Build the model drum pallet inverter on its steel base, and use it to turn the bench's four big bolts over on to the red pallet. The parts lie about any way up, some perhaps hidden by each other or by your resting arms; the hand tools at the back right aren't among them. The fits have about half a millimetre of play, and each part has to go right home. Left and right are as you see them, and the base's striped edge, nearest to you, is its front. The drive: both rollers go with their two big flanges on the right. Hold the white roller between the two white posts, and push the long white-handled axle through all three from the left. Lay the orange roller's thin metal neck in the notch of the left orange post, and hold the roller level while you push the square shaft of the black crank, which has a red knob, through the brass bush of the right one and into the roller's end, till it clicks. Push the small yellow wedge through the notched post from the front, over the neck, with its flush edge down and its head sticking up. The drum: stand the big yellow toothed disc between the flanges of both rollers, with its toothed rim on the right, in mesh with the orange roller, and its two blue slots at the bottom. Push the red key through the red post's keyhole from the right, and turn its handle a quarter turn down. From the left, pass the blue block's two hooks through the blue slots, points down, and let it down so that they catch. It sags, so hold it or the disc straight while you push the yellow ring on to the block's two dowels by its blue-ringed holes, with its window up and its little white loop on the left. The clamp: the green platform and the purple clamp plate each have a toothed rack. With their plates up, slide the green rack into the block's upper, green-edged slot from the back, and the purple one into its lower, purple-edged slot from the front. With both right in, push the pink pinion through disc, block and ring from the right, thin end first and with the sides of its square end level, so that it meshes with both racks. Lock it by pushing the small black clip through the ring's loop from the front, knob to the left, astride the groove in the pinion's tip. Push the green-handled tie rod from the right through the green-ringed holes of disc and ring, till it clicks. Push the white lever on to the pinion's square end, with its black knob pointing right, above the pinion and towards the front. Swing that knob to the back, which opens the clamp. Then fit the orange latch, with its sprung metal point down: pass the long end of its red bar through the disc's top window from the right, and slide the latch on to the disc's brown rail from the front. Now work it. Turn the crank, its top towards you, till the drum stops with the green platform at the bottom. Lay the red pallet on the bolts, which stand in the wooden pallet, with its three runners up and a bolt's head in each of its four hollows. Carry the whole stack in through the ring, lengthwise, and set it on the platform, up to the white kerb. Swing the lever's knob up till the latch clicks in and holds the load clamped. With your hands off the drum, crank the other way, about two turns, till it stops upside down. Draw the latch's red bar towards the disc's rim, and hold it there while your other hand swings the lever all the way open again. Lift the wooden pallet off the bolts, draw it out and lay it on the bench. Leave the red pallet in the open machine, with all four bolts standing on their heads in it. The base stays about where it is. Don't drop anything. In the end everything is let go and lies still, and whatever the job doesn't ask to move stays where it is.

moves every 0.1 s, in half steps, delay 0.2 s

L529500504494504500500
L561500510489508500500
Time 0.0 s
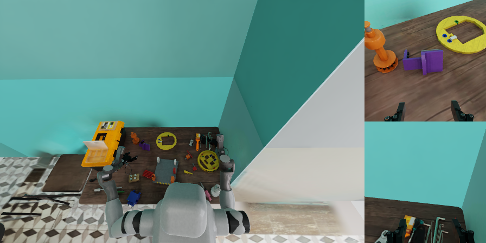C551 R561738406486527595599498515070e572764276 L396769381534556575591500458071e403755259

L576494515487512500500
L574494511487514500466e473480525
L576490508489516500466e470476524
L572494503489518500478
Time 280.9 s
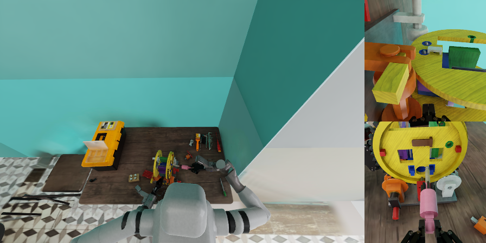C551 R512767349417553515518501598014e613743274 L463774336539513591498401515000e380721238

R497522497
R497520497501496502490
R497518497
R497518497501496502490
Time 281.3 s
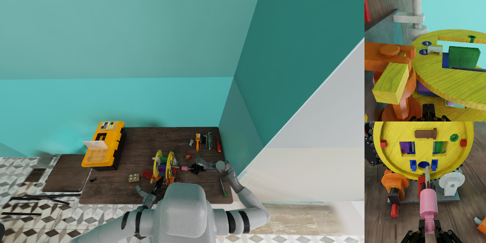C551 R511771349415551513515499599014e612743273 L463774336539513591498401515000e380721238

R496516495501494502490
R499510496
R499504498
hold
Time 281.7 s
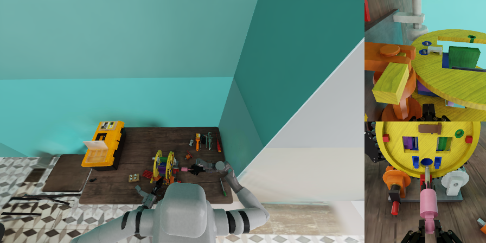C551 R511773349414551511512499599014e612744273 L463774336539513591498401515000e380721238

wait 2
R494502500501500502490
R487502500
R487502500499502503490
R487502500
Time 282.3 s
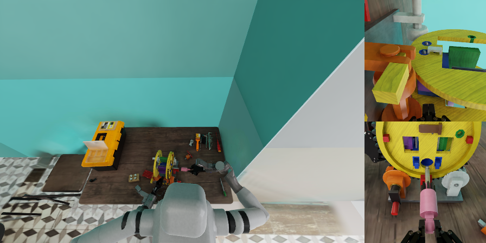C551 R510773349414550511512499599014e611744274 L463774336539513591498401515000e380721238

R485502501
R487502500
R488500502
R486500503
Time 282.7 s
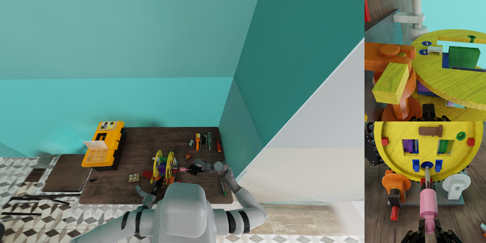C551 R507773349414549511513499599014e609746274 L463774336539513591498401515000e380721238

R485500501
R486500503
R486500503
R488500502
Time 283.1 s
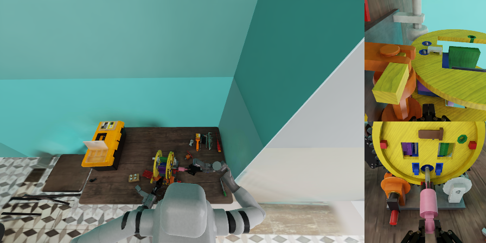C551 R505773349414549511513499599014e608747275 L463774336539513591498401515000e380721238

R487500500
R486500503
R486500503
R486500503
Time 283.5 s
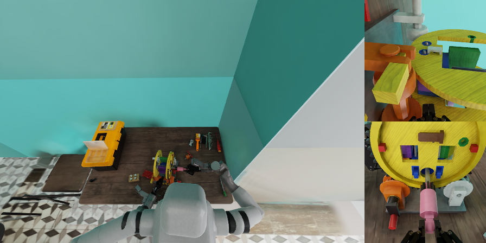C551 R502773350414549511513500599014e606748277 L463774336539513591498401515000e380721238

R485502501
R487500500
R488500502
R486500503
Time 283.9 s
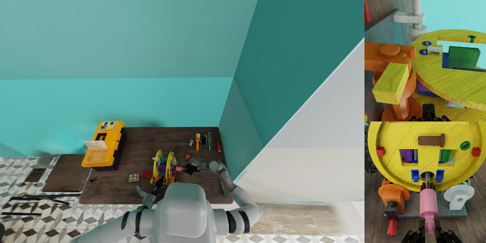C551 R499773350414549511513500599014e605749278 L463774336539513591498401515000e380721238

R486500503
R486500503
R486502503
R487502500
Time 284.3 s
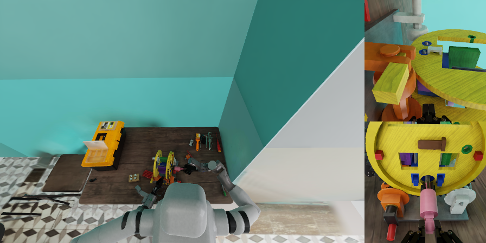C551 R497773350414549511513499599014e603750279 L463774336539513591498401515000e380721238

R492500501
R494500502
R494500502
R494502500
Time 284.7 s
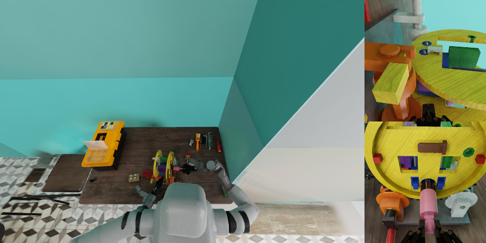C551 R495773351414549511513499599014e602751280 L463774336539513591498401515000e380721238

R494502500
R494502500
R494500502
R494500502
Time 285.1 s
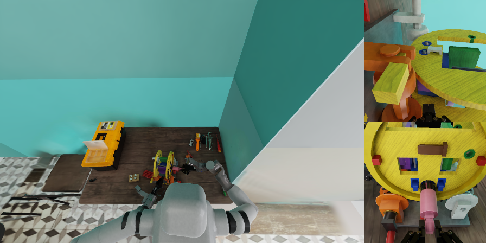C551 R494773351414549511513499599014e601751281 L463774336539513591498401515000e380721238

R494500502
R494500500
R494502500
R494502500
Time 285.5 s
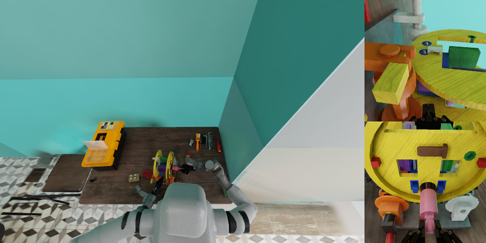C551 R492773351414549511513500599014e600751281 L463774336539513591498401515000e380721238

R492500501
R490500502
R490500502
R492500501
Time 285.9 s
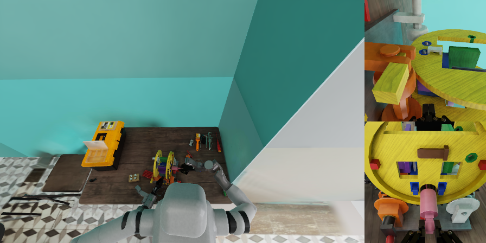C551 R491773351414549511513499599014e599752282 L463774336539513591498401515000e380721238

R492500501
R492498501
R494498500
R494498500
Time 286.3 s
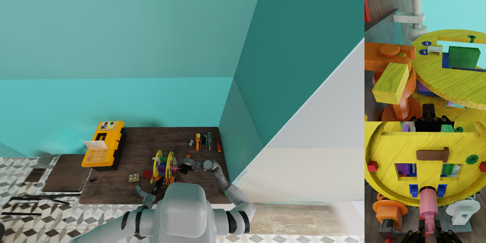C551 R490774351414549511513500599014e598752282 L463774336539513591498401515000e380721238

R492498501
R492498501
R494498500
R494500500
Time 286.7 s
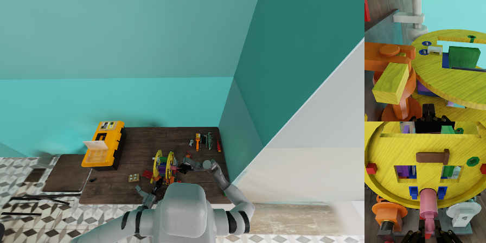C551 R489774352414549511513500599014e597752283 L463774336539513591498401515000e380721238

R490500502
R485498501
R485498501
R485498501
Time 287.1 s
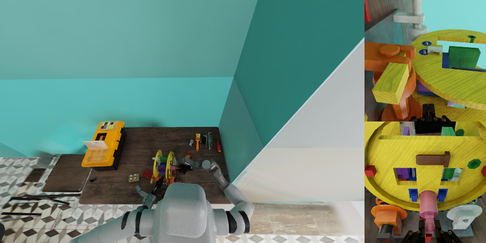C551 R487774352414549511513500599014e596753284 L463774336539513591498401515000e380721238

R484498502
R485498501
R490498502
R492498501
